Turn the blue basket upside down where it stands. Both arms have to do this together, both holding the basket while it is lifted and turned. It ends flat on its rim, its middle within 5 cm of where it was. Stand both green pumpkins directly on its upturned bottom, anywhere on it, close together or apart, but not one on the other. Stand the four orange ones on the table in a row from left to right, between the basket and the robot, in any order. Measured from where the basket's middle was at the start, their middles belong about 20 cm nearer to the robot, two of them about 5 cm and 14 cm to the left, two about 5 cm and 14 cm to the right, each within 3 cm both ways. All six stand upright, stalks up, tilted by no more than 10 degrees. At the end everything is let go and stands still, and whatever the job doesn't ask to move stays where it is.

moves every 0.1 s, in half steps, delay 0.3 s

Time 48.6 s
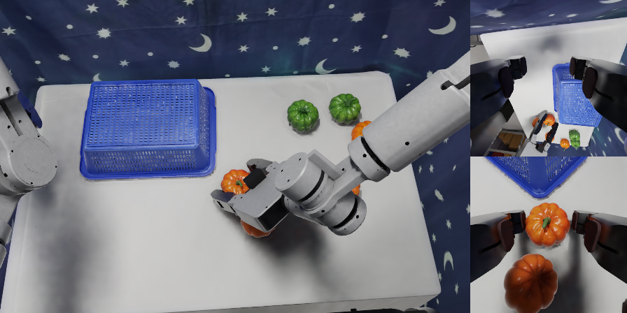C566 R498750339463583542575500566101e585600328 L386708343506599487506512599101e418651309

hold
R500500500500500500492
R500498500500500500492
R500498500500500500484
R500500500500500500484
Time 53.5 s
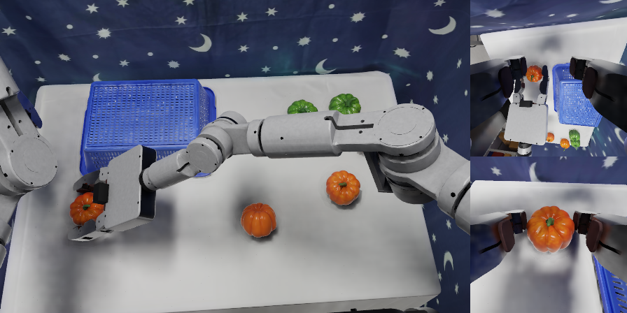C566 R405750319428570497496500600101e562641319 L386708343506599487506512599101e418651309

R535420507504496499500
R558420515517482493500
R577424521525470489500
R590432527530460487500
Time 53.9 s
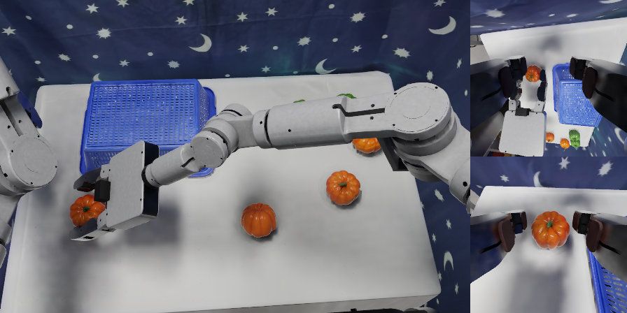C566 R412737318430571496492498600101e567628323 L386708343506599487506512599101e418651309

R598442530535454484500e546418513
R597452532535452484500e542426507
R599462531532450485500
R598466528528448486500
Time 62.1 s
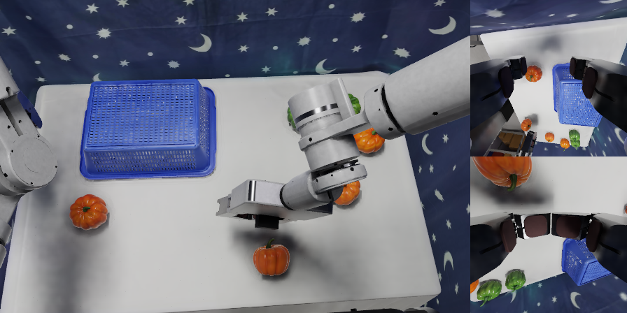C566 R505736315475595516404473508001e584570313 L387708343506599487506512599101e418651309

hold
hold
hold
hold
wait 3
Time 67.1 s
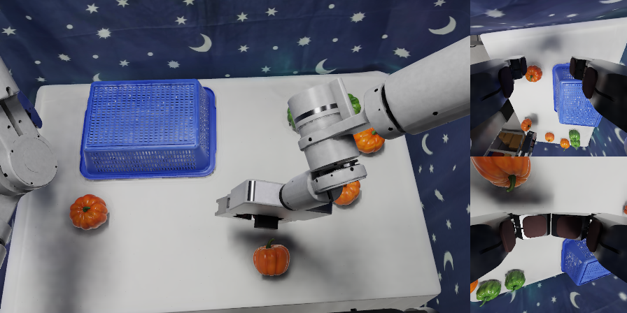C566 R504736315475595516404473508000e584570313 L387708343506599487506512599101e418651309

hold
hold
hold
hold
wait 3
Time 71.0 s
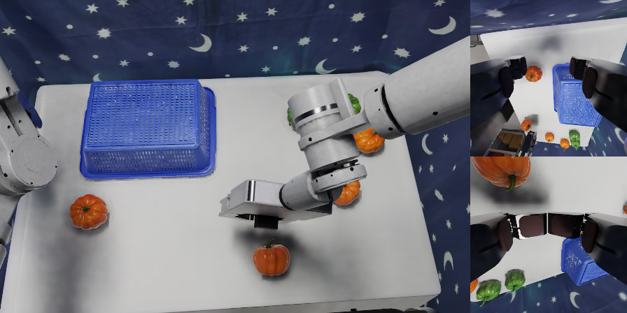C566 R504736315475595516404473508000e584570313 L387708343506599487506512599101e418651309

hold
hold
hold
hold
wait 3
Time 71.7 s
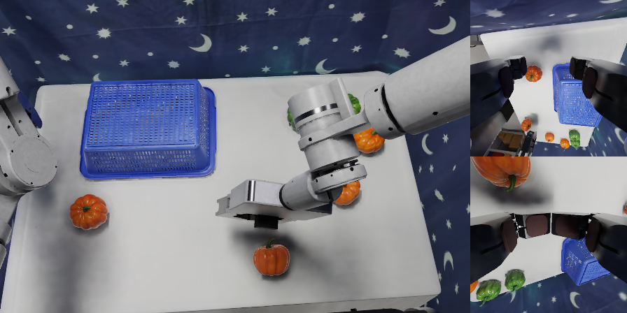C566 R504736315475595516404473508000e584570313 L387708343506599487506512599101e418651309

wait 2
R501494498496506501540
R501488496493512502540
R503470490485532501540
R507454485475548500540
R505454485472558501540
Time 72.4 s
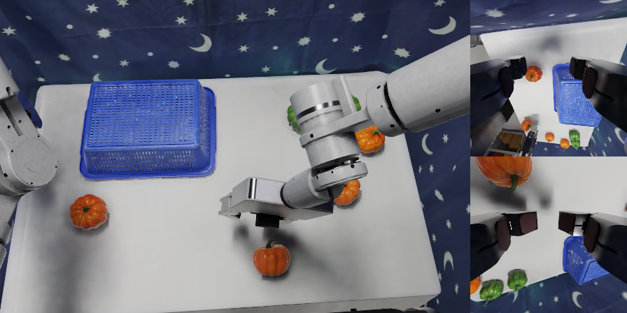C566 R505735315475596515404473512045e587570314 L387708343506599487506512599101e418651309

R507462485470562501527
R509478486472560497511
R507492485472562495500
R508498482473560493500
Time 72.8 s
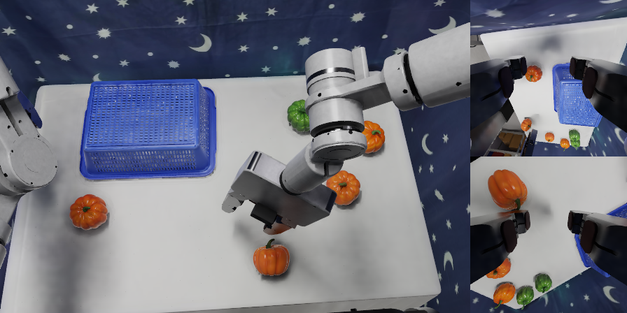C566 R507726311480598504422482560101e594570317 L387708343506599487506512599101e418651309

R509500484473560491500
R509500484475562487500e485502499
R509500484477560486500e484500497
R509500484477560486500
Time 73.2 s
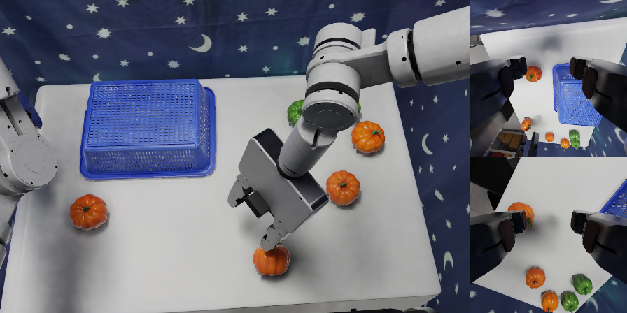C566 R509725307484598493452498588101e595572318 L387708343506599487506512599101e418651309

R509502484478560484500
R511502487478560482500
R513502487479560480500
R513502487478560478500
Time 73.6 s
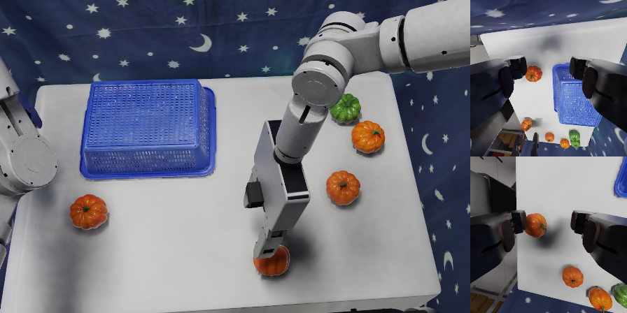C566 R511725304489598482497518598101e593573318 L387708343506599487506512599101e418651309

R513502487478558476500
R513502487481558475500
R514502488482558473500
R514504488482558471500
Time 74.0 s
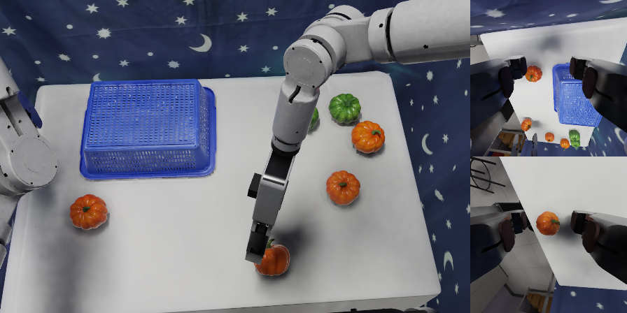C566 R513725301493595470544530584101e589576319 L387708343506599487506512599101e418651309

R513508485483556469500
R513510485483552469500
R513510487485550470500
R509510492490532478500
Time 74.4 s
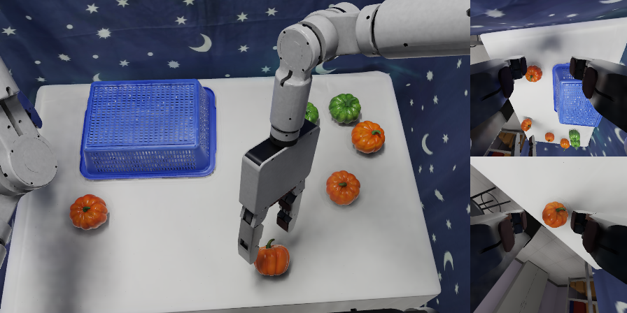C566 R517725297498590457585524547101e583580319 L387708343506599487506512599101e418651309

R505506497494516487500
R501502498497508495500
hold
hold
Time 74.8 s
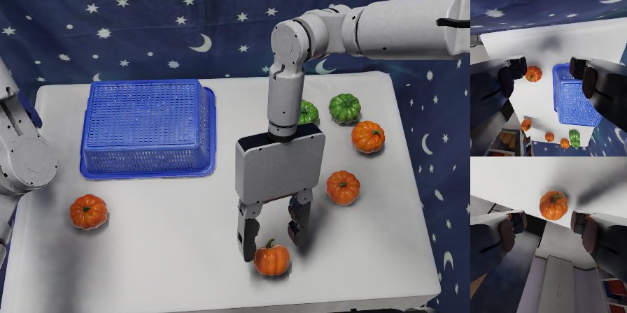C566 R518727296501587451595514527101e579584320 L387708343506599487506512599101e418651309

hold
hold
R501512496503498497500
R502524494506496494500
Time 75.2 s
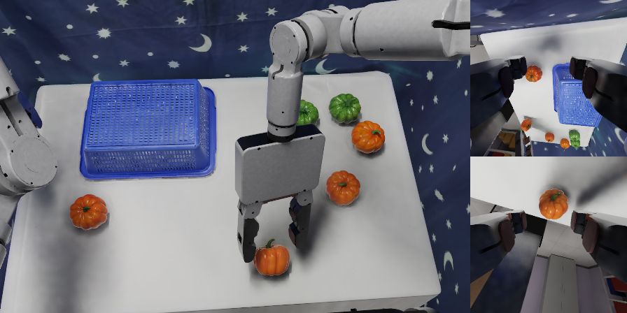C566 R518727295501587451596513526101e577585319 L387708343506599487506512599101e418651309

R501538490508492490500
R500550487508492488500
R500546487507494492500
R501538490
R502534492e510534520
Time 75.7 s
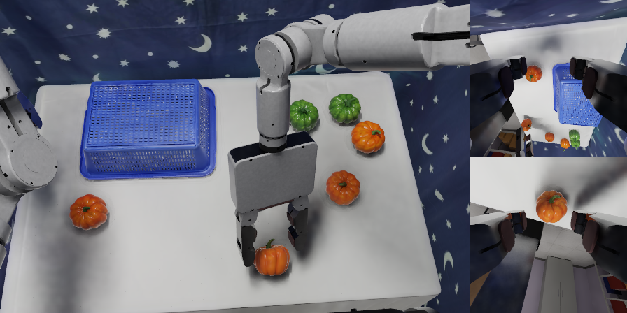C566 R518734294508589456595506530101e572587318 L387708343506599487506512599101e418651309

R502534492e515538524
R497532489
R501534492
R502526494
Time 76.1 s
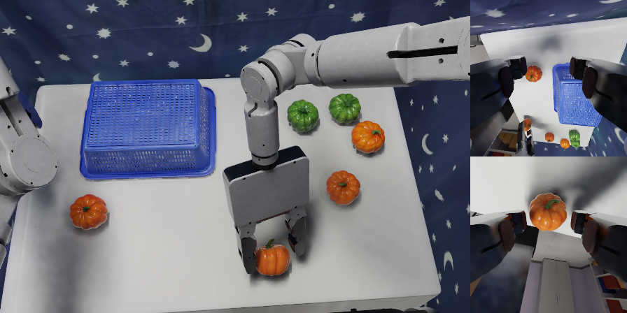C566 R519742292511590458595504532101e569592319 L387708343506599487506512599101e418651309

R501516496
R501508498e508514509
Re510510508
hold
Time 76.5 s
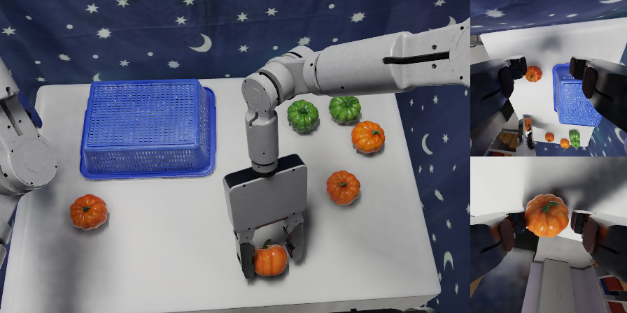C566 R519748291511590458595504532101e570596321 L387708343506599487506512599101e418651309

hold
hold
hold
hold
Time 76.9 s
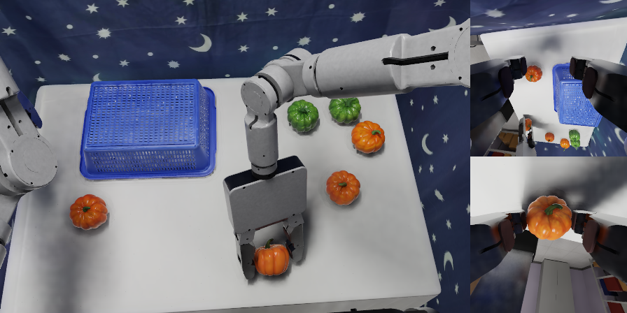C566 R519748291511590458595504532101e570597321 L387708343506599487506512599101e418651309

R500498500500500500492
R500498500500500500492
R500500500500500500486
R499500502500500500484e510510508
R500498500500500500507e513512511
R497498497
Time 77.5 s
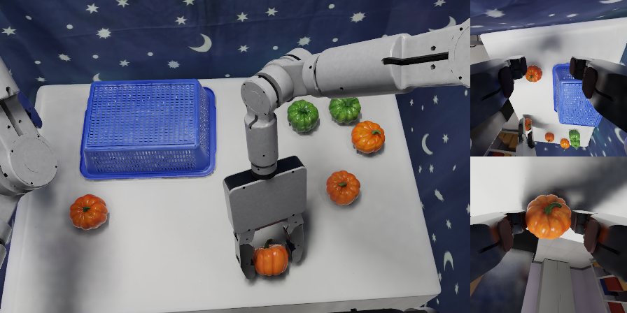C566 R519748291511590458595504532076e570598322 L387708343506599487506512599101e418651309

hold
R501500503500500500510
hold
hold
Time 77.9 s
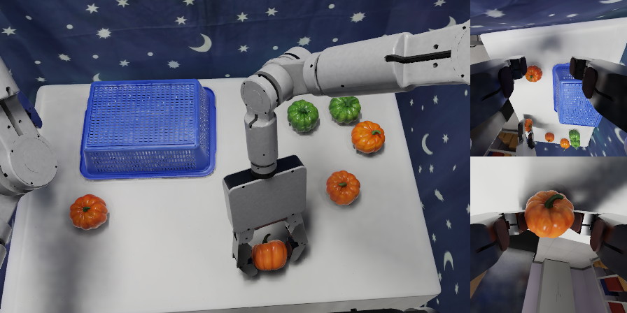C566 R519748291510590458595504532076e572599322 L387708343506599487506512599101e418651309

hold
hold
hold
R499498502500500500532
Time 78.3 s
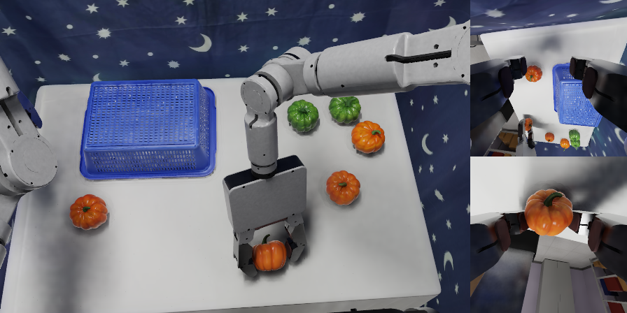C566 R519748291511590457595504532073e572599323 L387708343506599487506512599101e418651309

R499494502500500500532
R499494504500500500510
R499494504
R499494504e510508508
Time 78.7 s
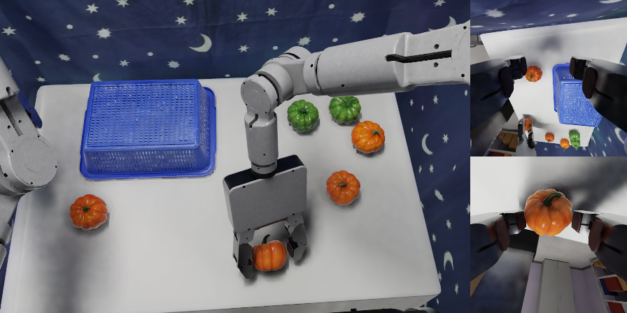C566 R519747291511590457595504532101e572599323 L387708343506599487506512599101e418651309

R499494502e512508508
R498496499
hold
hold
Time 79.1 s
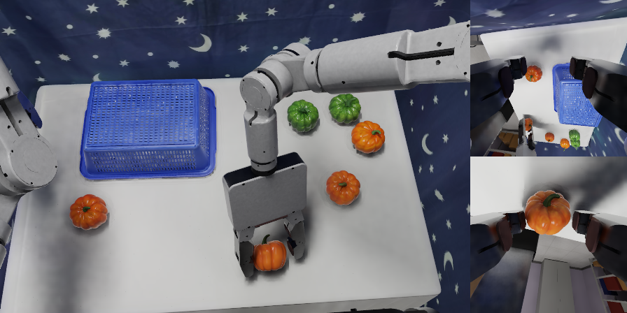C566 R519746292511590458595504532101e573599323 L387708343506599487506512599101e418651309

hold
R496502505
R493504508
R493504508
R494504504
R497502501e504512506
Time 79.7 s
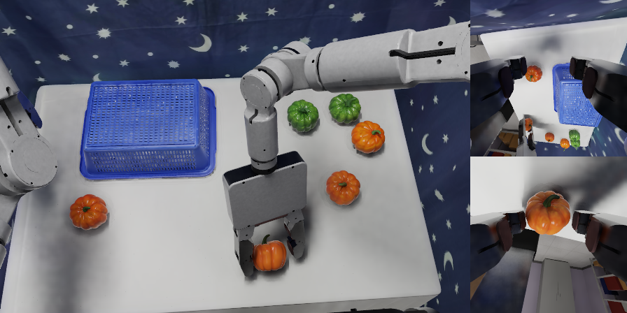C566 R518746293510590457595504531101e573601324 L387708343506599487506512599101e418651309

Re507508504
hold
hold
hold
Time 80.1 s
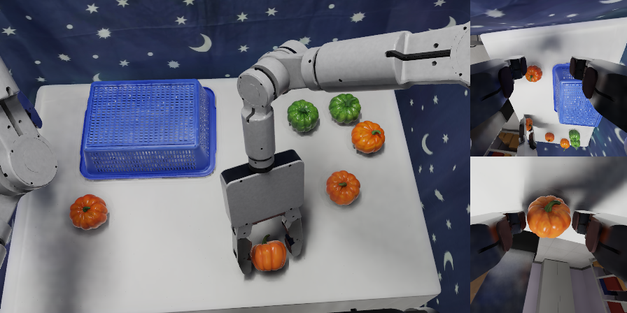C566 R517746293511590457595504532101e573602324 L387708343506599487506512599101e418651309

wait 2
R500500500500500500492
R499500502500500500492
R499500502500500500491
R500500500500500500492
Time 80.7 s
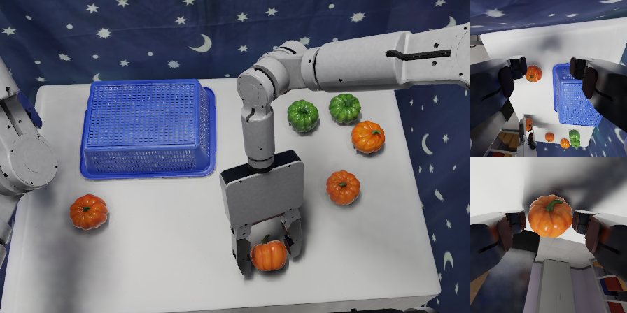C566 R517746293511590457595504532090e573602324 L387708343506599487506512599101e418651309

R500500500500500500506
Re507506504
R500500500500500500508e509506505
hold
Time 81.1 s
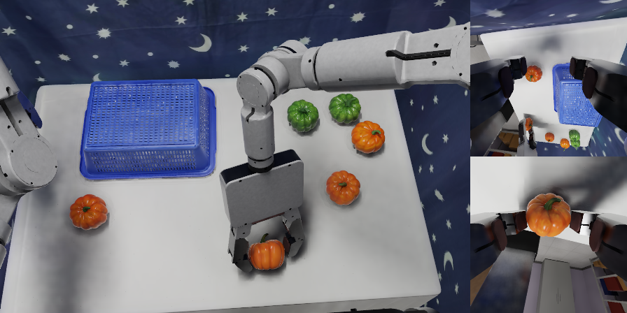C566 R518746293511590458595504532078e573603324 L387708343506599487506512599101e418651309

hold
hold
hold
hold
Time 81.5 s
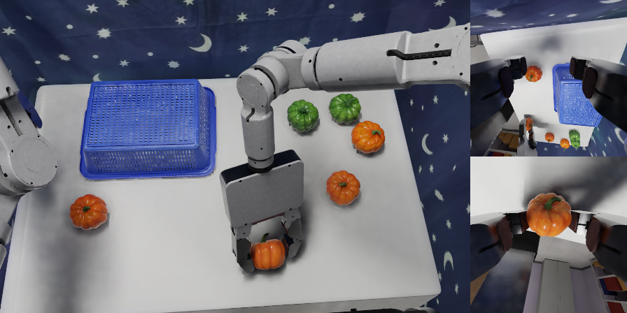C566 R518747293511590457595504532079e574603325 L387708343506599487506512599101e418651309

R500496500
R500492500
R500492500
R500492500
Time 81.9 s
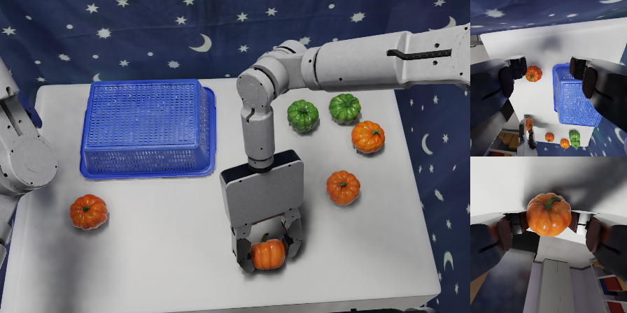C566 R518746293511590457595504532079e574603325 L387708343506599487506512599101e418651309

R500494500
Re507506504
Re507508504
hold
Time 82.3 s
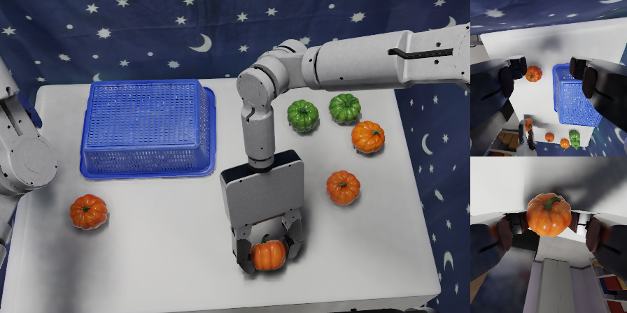C566 R518745292511590457595504532079e574603325 L387708343506599487506512599101e418651309

hold
hold
hold
hold
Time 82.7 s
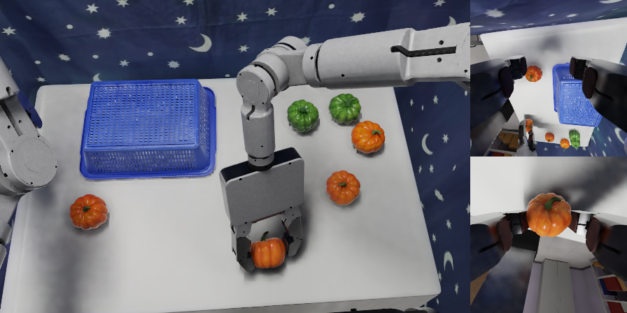C566 R518745293511590458595504532079e575603325 L387708343506599487506512599101e418651309

R497496501
R495490503499500502500
R486478504499496508500
R479466508502492513500
R457468515505484523500
R438474522505476531500
R420484526508470540500
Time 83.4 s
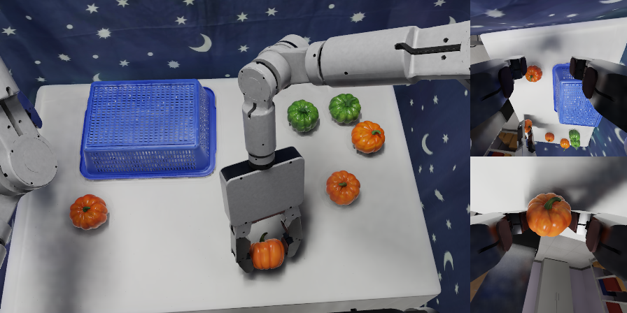C566 R514740294506590458592511537079e578601326 L387708343506599487506512599101e418651309

R406492530512466546500
R404494530514464547500
R402494529517464545500
R404496530519464544500
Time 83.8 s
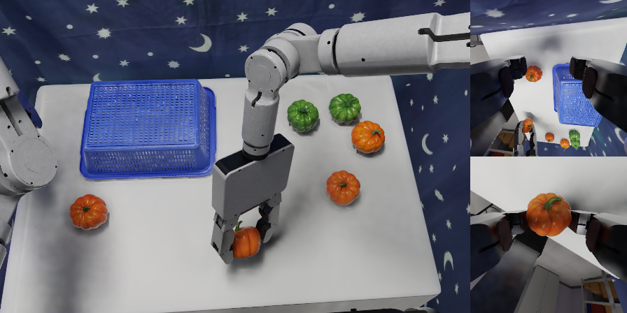C566 R496737301487593465574533559079e584601328 L387708343506599487506512599101e418651309

R404496530521464545500
R402500529524462544500
R404502530528462543500e510538508
R402502529530462543500e506538506
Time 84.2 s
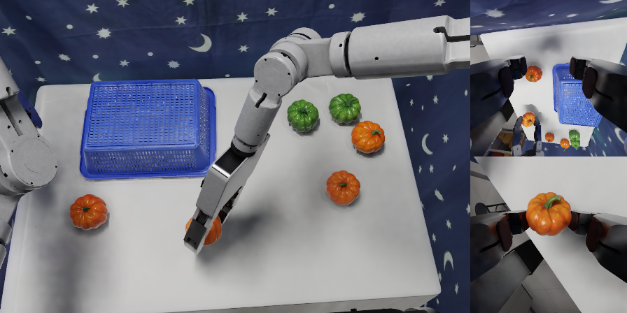C566 R475736308465589472540541582079e589607330 L387708343506599487506512599101e418651309

R408506531533462540500
R408510531536464537500
R406510530536466537500
R418518526529474528500
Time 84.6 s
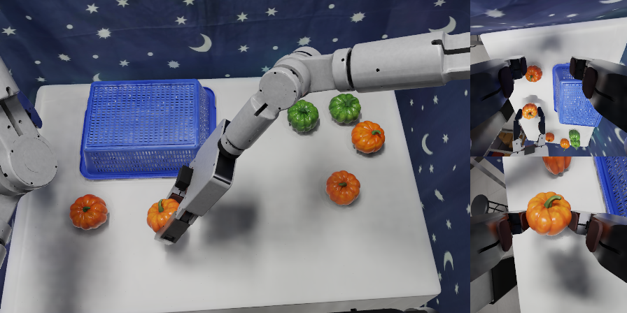C566 R454737314445581480501525597079e591619332 L387708343506599487506512599101e418651309

R428528521520484521500e476560490
R443534513514488515500e470544488
R463542511508494507500
R477534505
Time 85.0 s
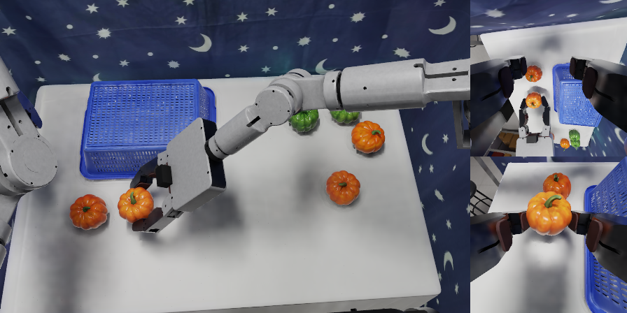C566 R438741321432572485481503598079e590632331 L387708343506599487506512599101e418651309

R490526499501498503500
R496516501
R498510499e492492499
Re491484501
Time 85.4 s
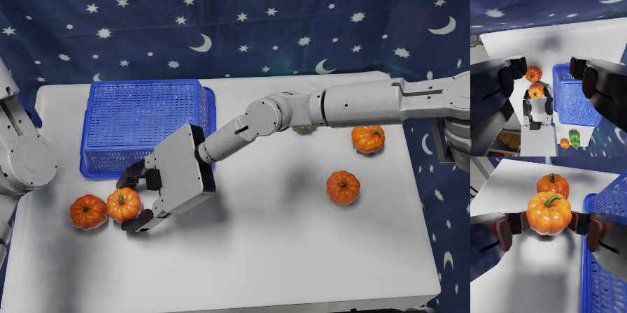C566 R434747322431571485479500598079e586638330 L387708343506599487506512599101e418651309

R503504499
hold
hold
hold
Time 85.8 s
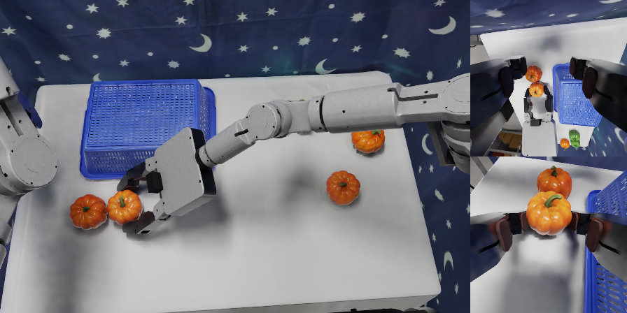C566 R434749322431571485478500598079e585639329 L387708343506599487506512599101e418651309

hold
R500500500500500500527
R500498500500500500527
R500498500500500500508
hold
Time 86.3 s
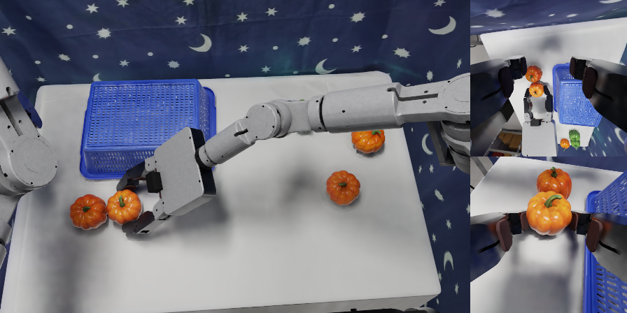C566 R434749322431571485478500598095e585639329 L387708343506599487506512599101e418651309

R506486502e499472504
R510472503e504458508
R523448506501502498500
R533428509
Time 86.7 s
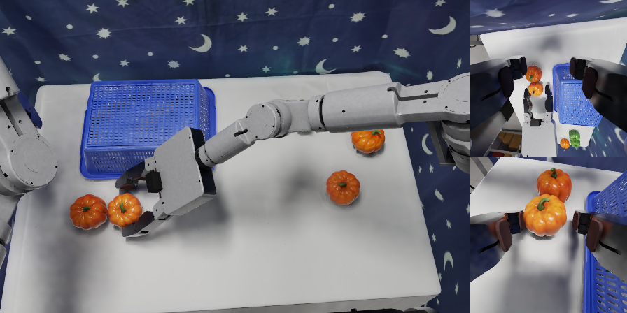C566 R433747321430570484478501598101e586636330 L387708343506599487506512599101e418651309

R560426516496510488500
R584434521490520480500
R608448525490530473500
R626462527487538468500
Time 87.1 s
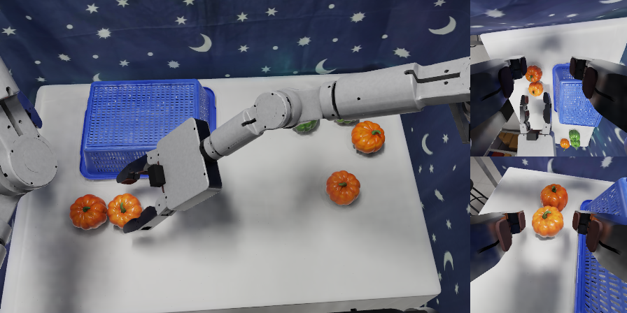C566 R443733322434574486485505599101e590615330 L387708343506599487506512599101e418651309

R634476527490542467500
R635484530491546470500
R639492527490546472500
R638496528492548472500
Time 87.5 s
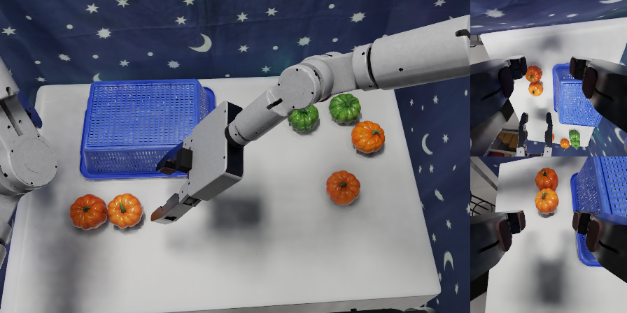C566 R469727326449586495517516597101e592587324 L387708343506599487506512599101e418651309

R636498528495550475500
R636496528497550478500e497424438
R635496530496550480500e498436442
R633496537500552481500
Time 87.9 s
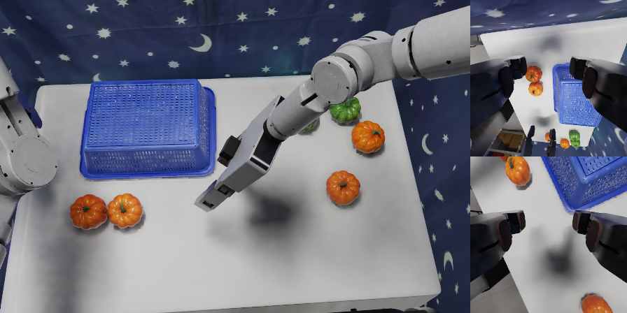C566 R494726331464593504550516585101e592567313 L387708343506599487506512599101e418651309

R630498547501556484500
R628498552502556488500e496468461
R628498559503558490500e498476468
R626500558505558491500
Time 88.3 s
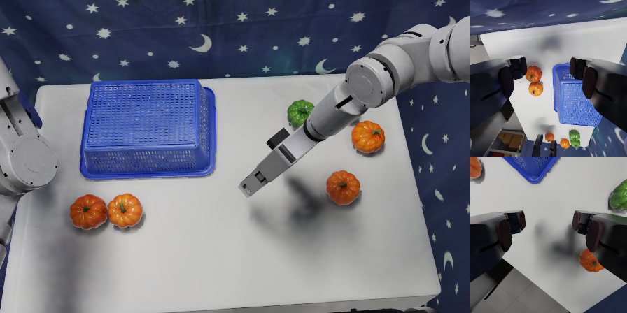C566 R525726340483598514584507554101e590554301 L387708343506599487506512599101e418651309

R626500558509558492500
R627500556509558492500
R623500555510556495500
R617502553512552496500
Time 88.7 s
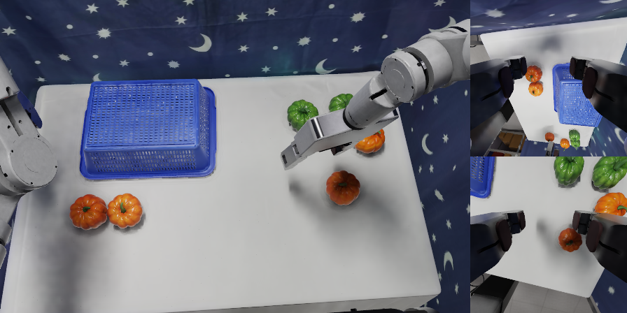C566 R548726351495598521598502518101e588551295 L387708343506599487506512599101e418651309

R607506546514548496500
R597506544513544498500
R567504528509528499500e497508510
R539502515504516499500
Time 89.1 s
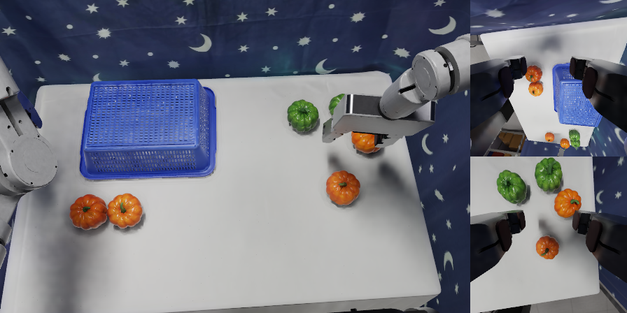C566 R575727363509595530597499474101e583550292 L387708343506599487506512599101e418651309

R515500507502506501500
hold
hold
hold
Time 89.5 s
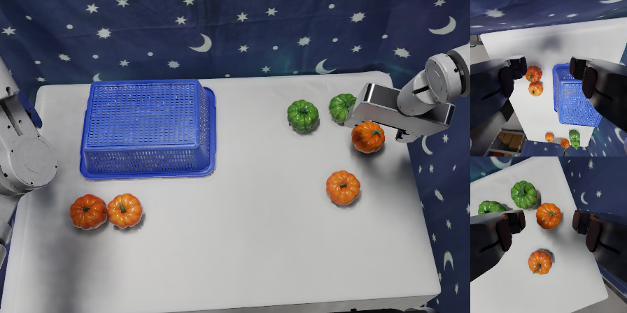C566 R582727367513594533593500464101e582551292 L387708343506599487506512599101e418651309

hold
R501512504498498499500
R499524508
R500538513496498501500
R502550513495496503500
R503546511
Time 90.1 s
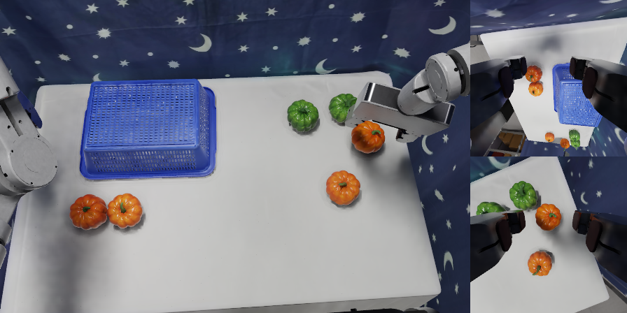C566 R582729367513594532593499464101e583553295 L387708343506599487506512599101e418651309

R503540503
R503536503
R503536503
R501536503
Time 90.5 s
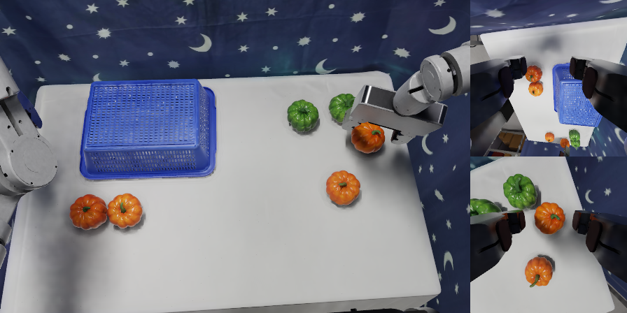C566 R582738370511595530594500466101e584559302 L387708343506599487506512599101e418651309

R501536503
R501526503
R502518501
R502508501
